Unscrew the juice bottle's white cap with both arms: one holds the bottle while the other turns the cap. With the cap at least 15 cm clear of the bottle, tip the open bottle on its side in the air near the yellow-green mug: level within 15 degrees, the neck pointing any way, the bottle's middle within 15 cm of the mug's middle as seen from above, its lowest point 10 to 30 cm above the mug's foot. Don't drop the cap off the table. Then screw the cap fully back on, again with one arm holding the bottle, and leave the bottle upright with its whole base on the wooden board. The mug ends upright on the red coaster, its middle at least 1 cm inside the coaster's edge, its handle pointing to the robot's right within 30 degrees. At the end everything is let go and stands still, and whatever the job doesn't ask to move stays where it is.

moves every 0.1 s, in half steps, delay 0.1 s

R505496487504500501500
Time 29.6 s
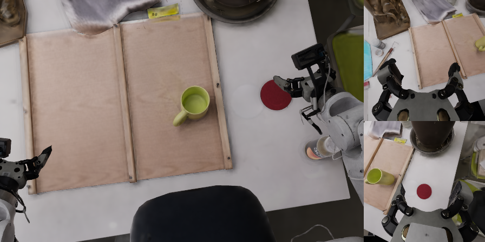C582 R570776330465561571590501544121e618748211 L407765279507556583600501490120e435755161

R512492476505500503500
R526484445511500505500
R538476423517500508500
R551476395520502509500
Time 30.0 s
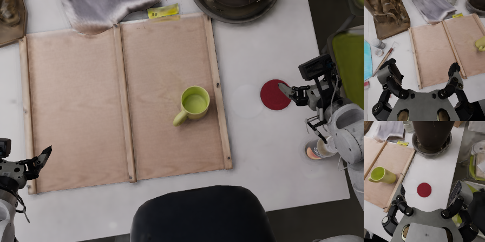C582 R573772323462554575590501544120e616746200 L407765279507556583600501490120e435755161

R560472383522504512500
R564474376522504512500
R566474376522504510500
R561498387520504509500
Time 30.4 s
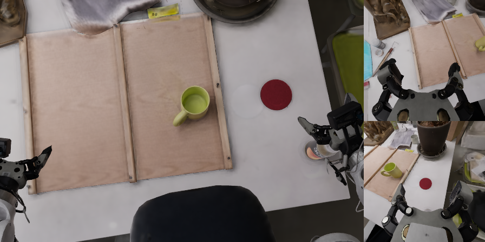C582 R583765301458535583589501545120e606739171 L407765279507556583600501490120e435755161

R555520400518506509500
R549564417514506510500
R542592432510504509500e477494486
R533616442510502509500e509504506
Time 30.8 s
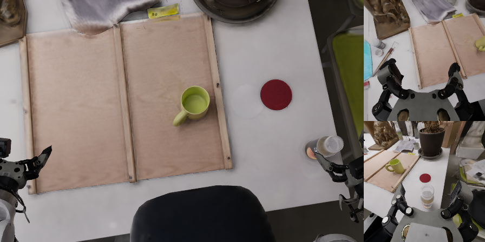C582 R593770282457520588590499544120e591734157 L407765279507556583600501490120e435755161

R526628445509500506500
R522620454506502508500
R519602464507502506500e535524535
R512570476505500503500e540512529
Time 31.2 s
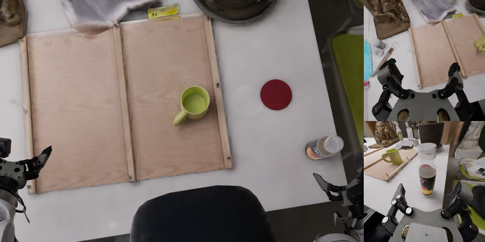C582 R598793272457511590590500543120e593737160 L407765279507556583600501490120e435755161

R504550483
R501524494
R502508499
hold
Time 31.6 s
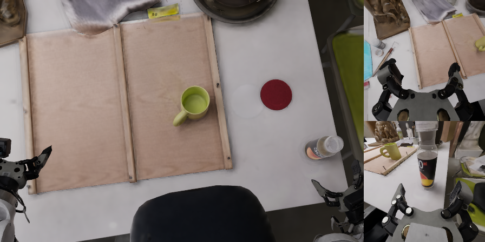C582 R599801269457510590590501543120e597739164 L407765279507556583600501490120e435755161

hold
R491504520502500500491
R480506538502500500491
R465510566502500500473
R457510584502500500478
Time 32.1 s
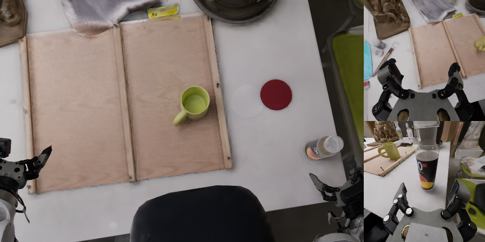C582 R597803274457510590590500543109e597741166 L407765279507556583600501490120e435755161

R462502571501500502471e500530533
R476496546501500502482e505516522
R489500520500498500460
R494498509502500500460
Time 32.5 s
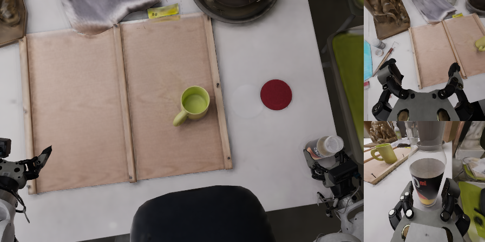C582 R591804285457509590590501543072e596746171 L407765279507556583600501490120e435755161

R500498502502500500460 L514496503501506502500
R500500500500500500460 L527492509503512505500
R500490500500500500460 L557484518503524511493
R498482500500500500460 L581476524506534516493
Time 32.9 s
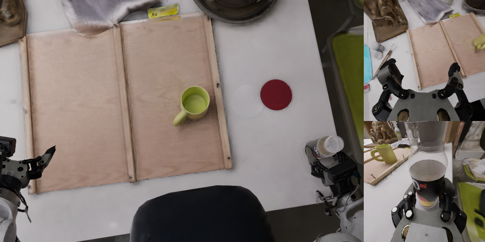C582 R590804286457509590590501543058e596747171 L411765280511555583599504484119e434755161

R488464507503500497490 L607466533509544521487
R478454515503500495490 L621464536509550523491
R455444532507500489490 L631462538511554523487
R438442544510500486490 L627462537510554525492
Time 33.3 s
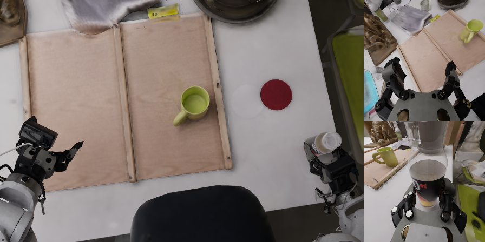C582 R587798288457510590590497543058e594746169 L432759286529554579587520455105e427755167

R412444557513498483490 L629462538510554525487e415492584
R399452568513498481490 L627460537510554525491e413484604
R392452572516498477490 L627464536510554525487
R392450572518498476490 L627462537510554525491
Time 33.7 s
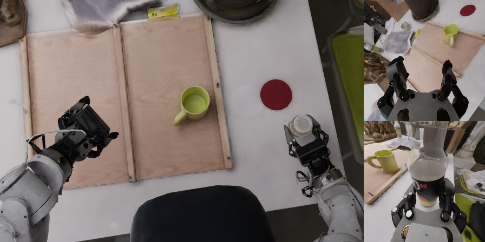C582 R570789300458511590588480543058e589749171 L458752293548556568560537429090e413753184

R392450570519496472490e485538544 L626462539510554525487e460464655
R392450572520496468490e491538553 L624460541510554525491e471448660
R392450572524496463490 L620468540512554528488
R392450570524496461490 L620470540512552526492
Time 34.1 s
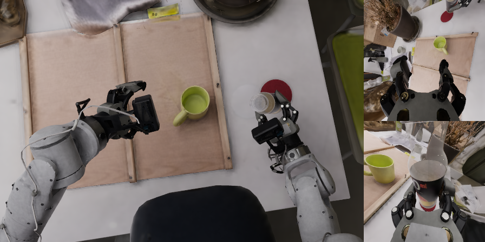C582 R550782314460510591579454540058e585757180 L483745301561561551521549415075e408747213

R405456561521496466490 L605484534509546521490e528442622
R417462554519496472490 L589498532508540518493e514432600
R443474538513498481490 L553512526504528516494
R463482526507500489490 L533514516504518509500
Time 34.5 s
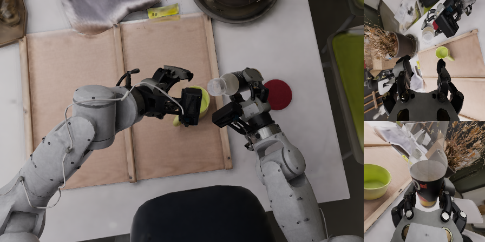C582 R533775325460508591564431534058e582763192 L502743307565568535487555417063e412737236

R483492512 L512510509503508505500
R491494504 L501506502e492484508
hold
hold
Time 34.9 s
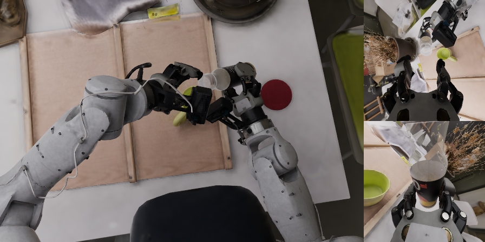C582 R530774328460507592562429533058e580764195 L506745308565569532481555419061e412732240

hold
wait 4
L511514505
L525528508
L541546508e517498513
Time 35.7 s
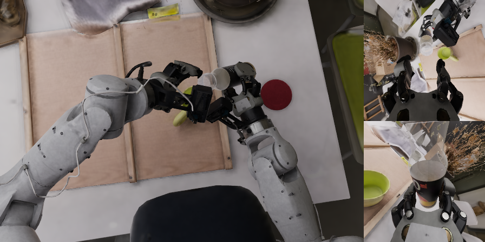C582 R529773328460507592562429532058e580764195 L506746310564569533481556419061e412732241

L549552512498504500500e516492518
L534542513
L525526508
L514510503498500500460e493478513
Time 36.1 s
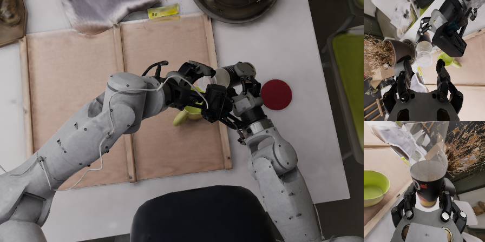C582 R529773328460507592562429532058e580764195 L514755312565569531480556419061e416732243

L507504498498500500460e482466514
L498500501501500502460
L496502501501500502460
L496502501493490496460e486476507
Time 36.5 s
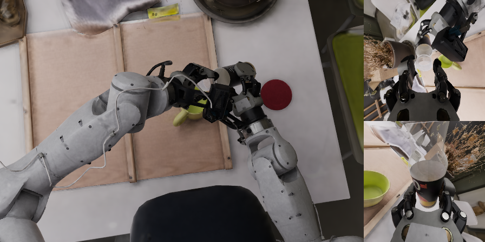C582 R529773328461507592562429532058e580764195 L515755312566569531480555419044e414728245

L496502501483480492460e486476507
L496500501466462486490
L498500501452448478490
L498500501445442474490
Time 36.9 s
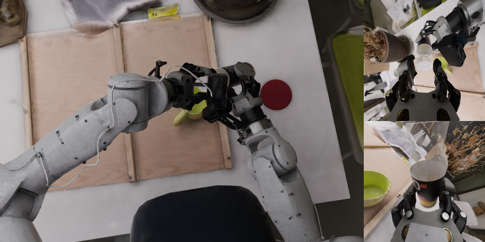C582 R529773328460507591562429533058e580764195 L515755312565569531503539408044e413727245

R504500501 L498500501445440472490
R504500501 L498500501445440472490
L498500500443440472490
L496498499443440472490e531540483
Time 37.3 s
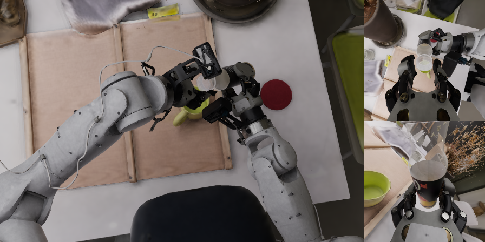C582 R529773328460507591562429533058e580764195 L515755312565569532548496412044e417732243

L497498497445442472490e529538482
L487488493458456479490
L481482487468468486490
L462462478483484492490
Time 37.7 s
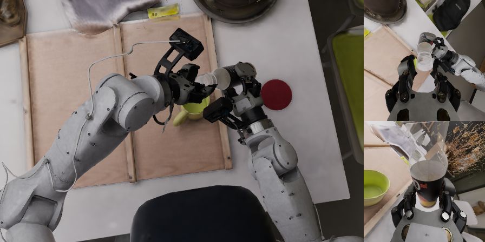C582 R530773328461507592562429532058e580764195 L514753311565569533571460443044e420738240

L447446473497496497490
R496500499504498493490 L433422469e433462490
R498500500508498485490 L427412463e424448490
R496502499516498469490 L418408465
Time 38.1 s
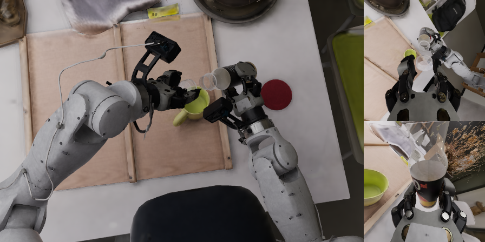C582 R530773328461506592560426531058e581764195 L502742305565569532573455448044e412734238

R496504499521500456490 L420410464
R494506499525500450490 L443432473
R494504499526498447490 L461454482e452452486
R497506497523498448490 L482478489e459454490
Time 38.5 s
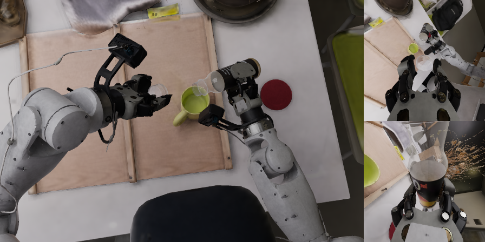C582 R530772328463503593533407516058e586764197 L489726299565568532573455448044e401727234

R496504499524498452490 L490494500
R496504499517498465490e550488533
R496504499510500478490e553486536 L503500497e484474498
R494502499505498487490 Le484474498
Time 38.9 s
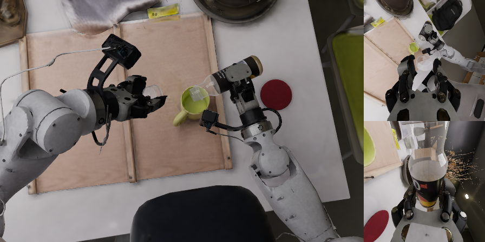C582 R530772328463501593504400502058e593762201 L487725298565568533573456448044e396722233

R495504497
R498504500
R498504500
R498504500
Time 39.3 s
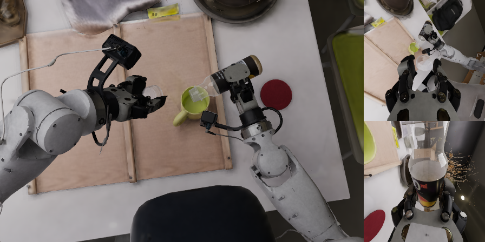C582 R530772328463500593501400501058e596761204 L487725298565569533573456448044e395719233

R499504498
hold
hold
hold
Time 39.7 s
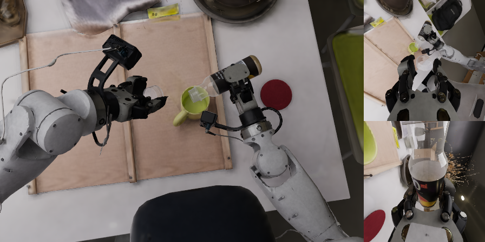C582 R530772328462501593500400501058e596761204 L487725298565569533573456448044e395719233

hold
R500502500496500507490
R500502500492500515490
R502500500484500531490 L503502503
R502496500479502544490e497500495 L505506503e491480502
R502494500475502551490e493502494 L531532516e505490514
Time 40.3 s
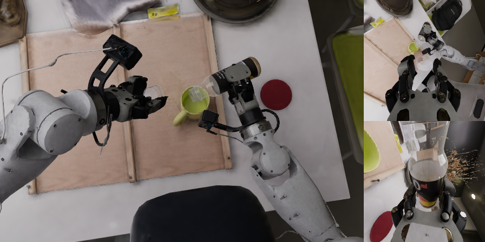C582 R530774328462503593517402510058e595762203 L488725298565568533573456448044e395719233

R498494500474500553490 L549558528
R501494502477500552490 L569578529
R501494502478500548490 L576584533
R504496501483502535490 L577584531
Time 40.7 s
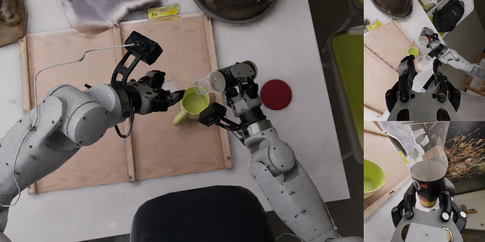C582 R529774328460506592551418527058e592762201 L498736304565568534573457448044e400721238

R502494500490502522490 L573580530
R502496500495500511490 L554562522
R502494500 L539546516
R502496500 L528530513
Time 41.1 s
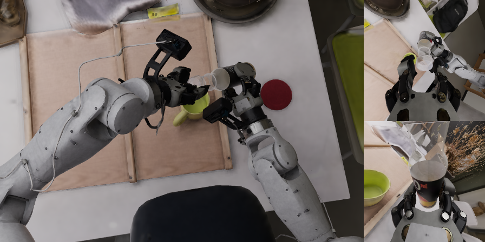C582 R529774328460507591562428532058e590763199 L511750310565568533573456448044e409726243

L522526510e526518504
L517520506505506503490e520514503
L513516505509512504490
L507512504524528512490
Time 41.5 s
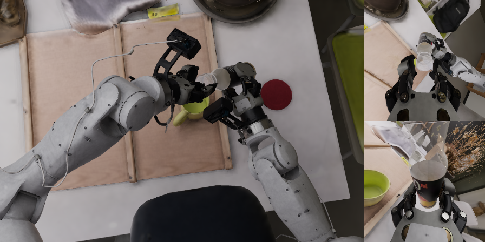C582 R529774328460507591562428532058e590763199 L515754312565568533572459444044e413728244

L505508503538542520490
L502506500547552526490
L500504500552558529490
L496502501556560530490
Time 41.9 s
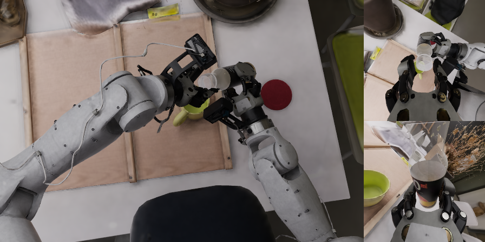C582 R529773328460506591562428532058e590763199 L516755312566568532552489415044e412724246

L496502501559562529490e491480504
L496502501558562531490e493484502
L496502501556560530490
L496502501553556527490
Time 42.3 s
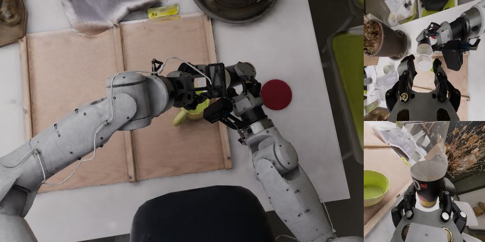C582 R529773328460506591562429532058e590763199 L516756312566569531507536407044e411719248

L496502501551554527490
L496502501536538519490
L493502502521524514490
L491502504511510507490
